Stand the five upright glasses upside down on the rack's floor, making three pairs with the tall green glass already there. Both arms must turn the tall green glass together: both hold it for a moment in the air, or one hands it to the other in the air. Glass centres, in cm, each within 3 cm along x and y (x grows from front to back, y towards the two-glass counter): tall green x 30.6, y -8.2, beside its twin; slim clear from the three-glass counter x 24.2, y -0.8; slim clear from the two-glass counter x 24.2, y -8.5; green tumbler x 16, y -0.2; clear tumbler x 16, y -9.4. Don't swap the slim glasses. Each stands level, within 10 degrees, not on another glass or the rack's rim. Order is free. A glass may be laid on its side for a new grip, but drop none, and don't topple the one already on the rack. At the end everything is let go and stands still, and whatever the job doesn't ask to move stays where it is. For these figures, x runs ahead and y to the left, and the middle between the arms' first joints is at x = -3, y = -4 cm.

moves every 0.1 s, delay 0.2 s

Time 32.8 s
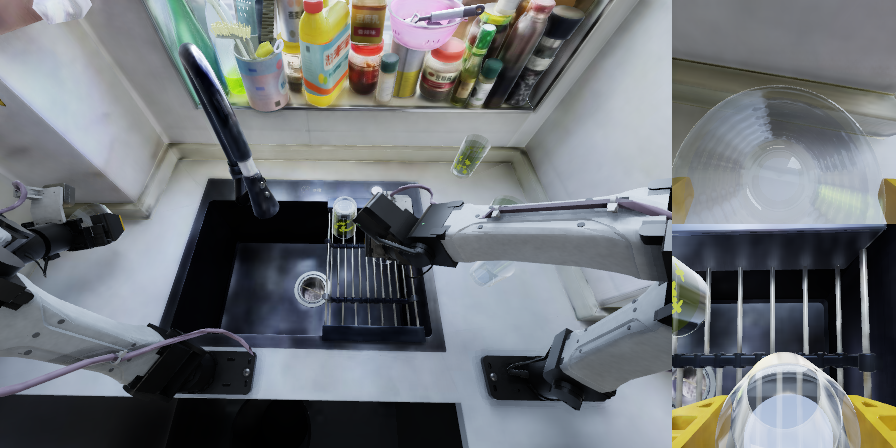C559 R530641323500586550600501498055 L365632330490571570599497516093

R502510497498500497490 L494493506
R503509497 L495495505
R503509497 L497498503
R503507497499500498514 L499499501500500500475
R502504498500500499513 L500499500500500500475
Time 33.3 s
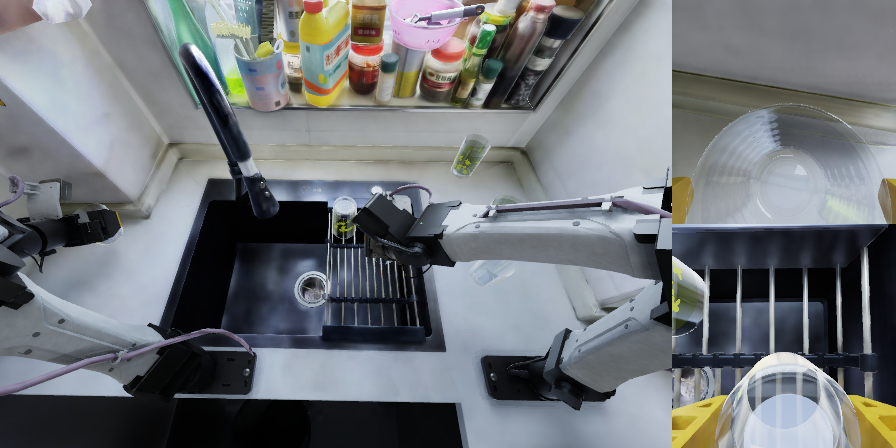C559 R530643323502587549600499498056 L363631331489571570599500516087

R501497498501500501510 L499493500501500502488
R501492498501500502500 L500489500502500503488
R501483498503500505500 L513484498502500501489
R500475498505500507500 L527479495502499500490
R501470497505500508500 L540474493502499499490
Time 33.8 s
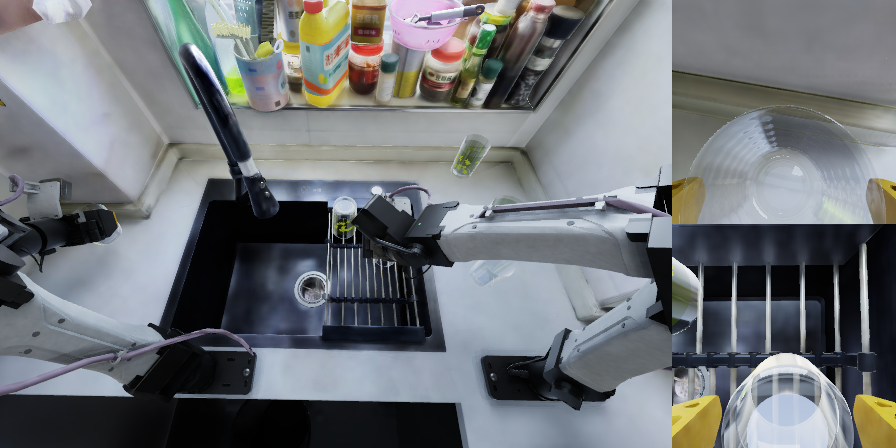C559 R530642323501587550600500498067 L364631331489571569599499517081

R504480496503500506500 L533476495503499500490
R506482494503500505500 L533479494504498499490
R508481493503500506500 L537484491503496496490
R507475493505500507500 L545485489502495494490
R506480494504500506500 L535485493503496496490
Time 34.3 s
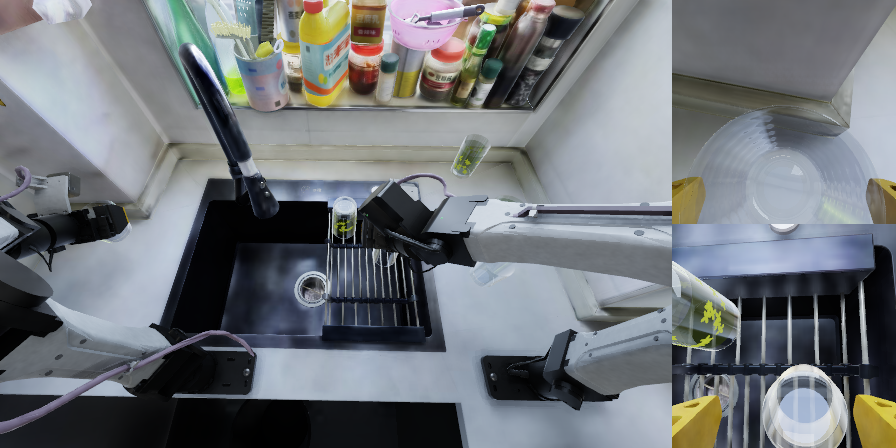C559 R529630324492582557599511498067 L377624328490572569598496519081

R506482493502500508524 L533487493503495496490
R507485492501499510524 L537491490503494494490
R506481492500498513512 L545492488502493492490
R504486493499498511500 L535492491503493494490
R505489493498498512500 L533493491503493493490
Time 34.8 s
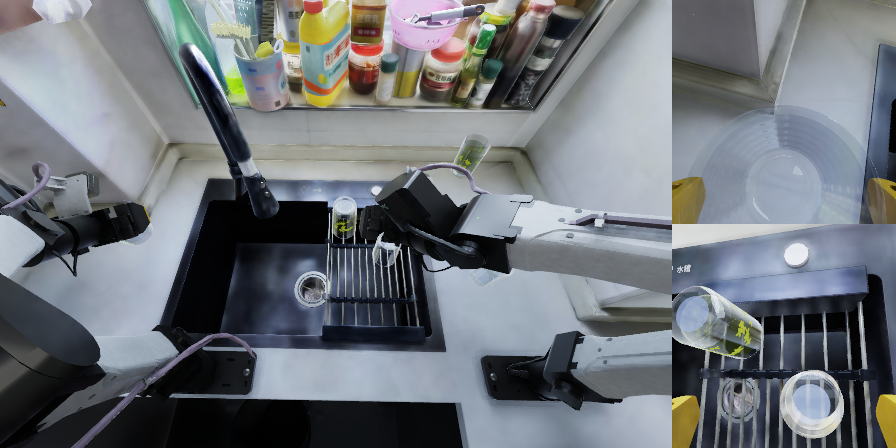C559 R528618323482576563597523500090 L393620325492572568597489523081

R507492493497498513500 L536497489502492491490
R508489492497498515500 L543499487502492490490
R505491492497497513500 L533498490503492492490
R505494491496496513500 L531500490502492491490
R506496491495496514500 L534503489501492490490
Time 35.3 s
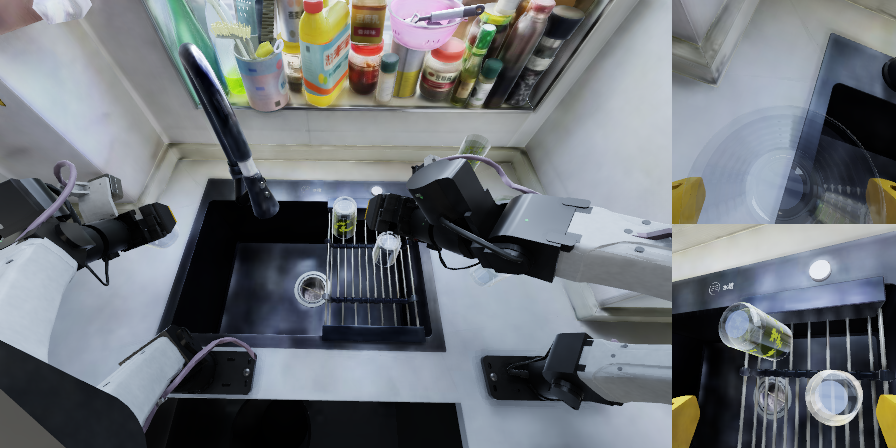C559 R529610322468570564592540503090 L408617322494572569594480529081

R507494490495496515500 L541505487501492488490
R505496491496496513500 L531503489502492490490
R504497490495495513500 L529504489502492489490
R505498489495495514500 L532506487501493488490
R506497488495494515500 L539508485500494487490
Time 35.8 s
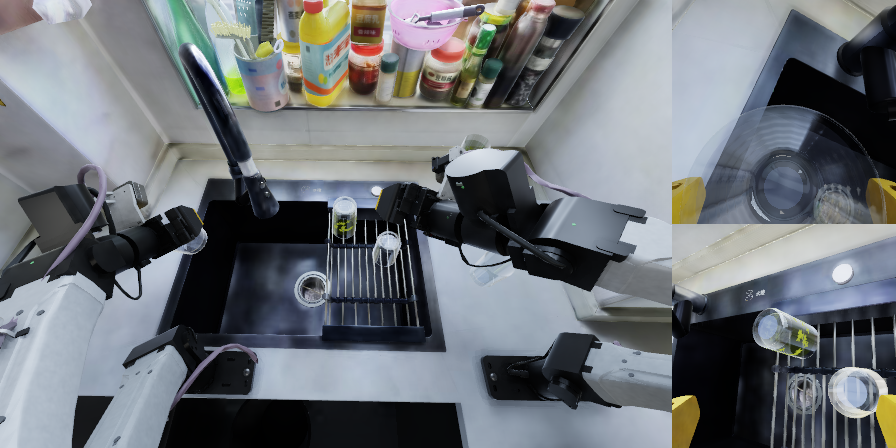C559 R531604321454564562583556504090 L424617318500572569588467534081

R505498488495494513500 L528506489501494489490
R504500488495494513500 L526506489500494488490
R504500487494494514500 L529507487500494488490
R506499486494494515500 L538510484499496486490
R504499487495494513500 L527507488500495488490
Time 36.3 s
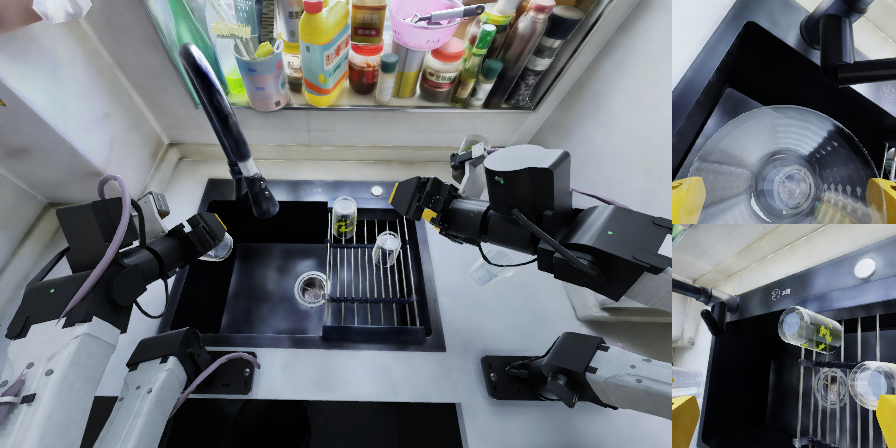C559 R533600319443556560573568505090 L438618313509571569583456534081

R504500487495493513500 L524507487500495487490
R504500486495493514500 L526507485499497487490
R506500485494492516500 L534508483499499485490
R504501486495493513500 L525507488499498487490
R504501484494492514500 L523505487498497487490
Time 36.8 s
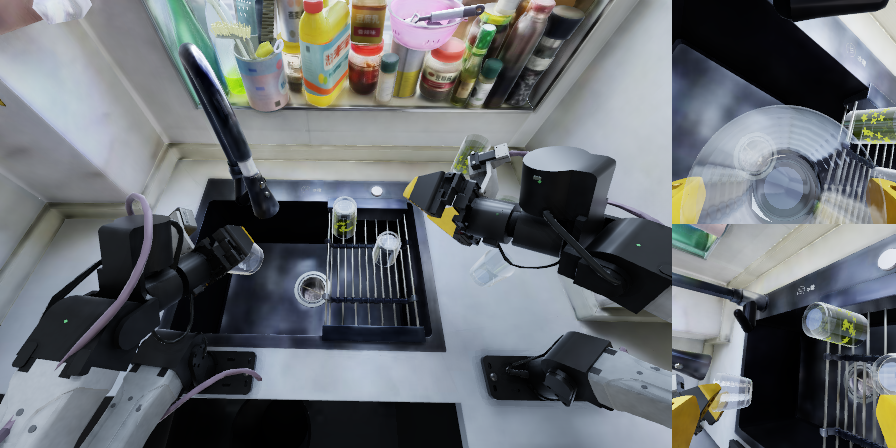C559 R536595317431544557557582507090 L455619306528569567576442529081

R504500483494492515500 L526504485498499487490
R507498482494491517500 L533502483498502485490
R503501484494492512500 L519503490499498489490
R503502483494491512500 L518499493499497488490
R504500482494491514500 L523493494501498487490
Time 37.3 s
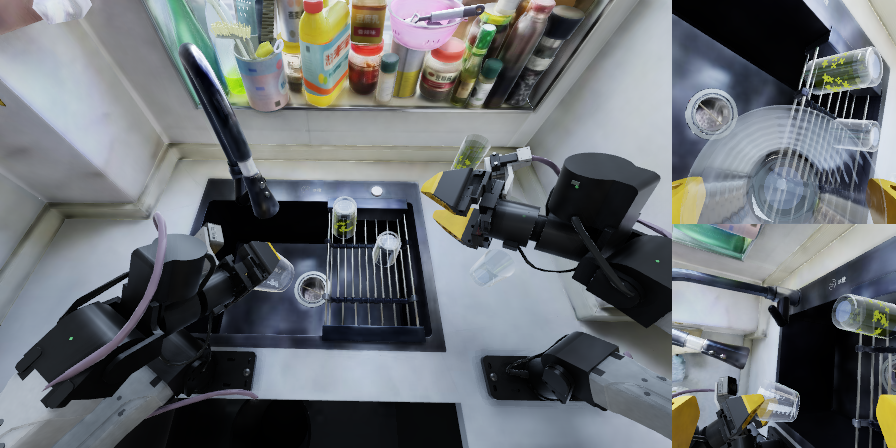C559 R538591315422533553543590507090 L467619298543567561569432526081

R508499481494491516500 L532490490501501484490
R508498479493490517500 L533487493501499484490
R507498478492489517500 L531485498501497484490
R507498477491489516500 L529484501501495485490
R504503480491490512500 L518490503501494489490
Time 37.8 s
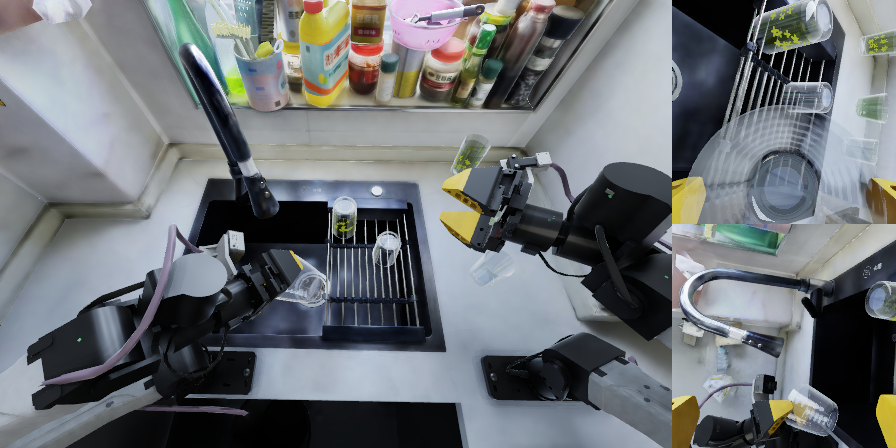C559 R541585311414516549523597508090 L482612293560556557556419519081

R505503479491490511500 L518487508502493489490
R506501479491490511500 L522482513504491488490
R509498478491489512500 L527479513506492488490
R506501481492490510500 L518484510504492491490
R502508484492491506500 L517479514506491490490
